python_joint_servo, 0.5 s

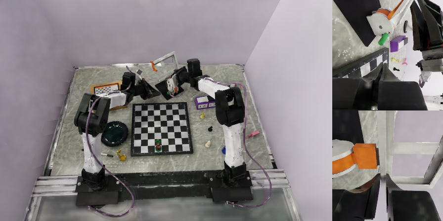R joints 17 130 96 -1 -28 -99, 587 -76 123, 56 66 -49, 42 28 86, 11. L joints -18 121 73 15 35 -55, 460 29 102, 49 -76 -42, 0 -49 87, 0. Camera -173 22 953, 52 -4 -86, -4 -100 2
right.servo_j([0.293, 2.264, 1.678, -0.011, -0.492, -1.731])
right.gripper.move(0.011)
left.servo_j([-0.315, 2.103, 1.279, 0.270, 0.607, -0.964])
left.gripper.move(0.000)

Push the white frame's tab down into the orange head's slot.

right.servo_j([0.294, 2.265, 1.670, -0.032, -0.481, -1.729])
right.gripper.move(0.000)
